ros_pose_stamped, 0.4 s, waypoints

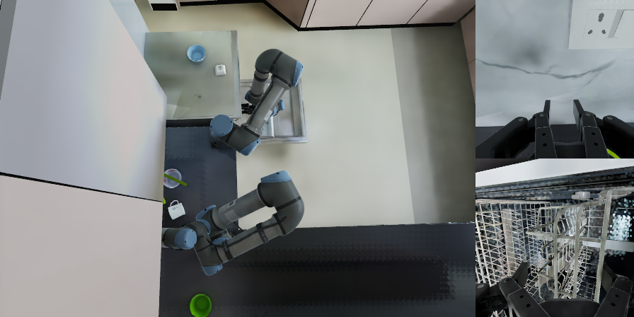R -92 -571 569, 91 -4 -40, 40 1 92, 88. L 374 222 1161, 85 -2 -52, -2 -100 2, 32. Camera -76 141 2418, 0 -20 -98, -100 2 0
right_pose: {position: {x: -0.0920, y: -0.5705, z: 0.5694}, orientation: {x: 0.596, y: 0.588, z: 0.373, w: 0.400}}
right_gripper: {position: 0.0876}
left_pose: {position: {x: 0.3739, y: 0.2223, z: 1.1607}, orientation: {x: 0.873, y: -0.004, z: 0.488, w: 0.012}}
left_gripper: {position: 0.0320}

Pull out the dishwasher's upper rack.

right_pose: {position: {x: -0.1192, y: -0.5712, z: 0.5685}, orientation: {x: 0.610, y: 0.608, z: 0.346, w: 0.372}}
left_gripper: {position: 0.0323}
